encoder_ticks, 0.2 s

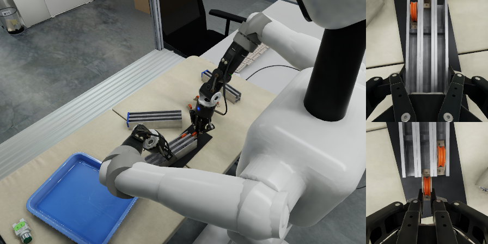R joints -88 -20 138 -89 7 -5 24, 373 -128 46, 5 21 -98, 98 -22 1, 14. L joints -69 15 -107 -61 -35 -40 -20, 400 22 40, -8 -44 -89, -98 18 0, 64. Camera -22 428 881, 43 -50 -75, -76 -65 0
1045,1816,3623,1038,2126,1990,2321,14,1268,2224,834,1351,1647,1594,1821,64

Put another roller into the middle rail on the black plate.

1052,1845,3610,1057,2109,1992,2334,0,1268,2224,834,1351,1647,1594,1821,23
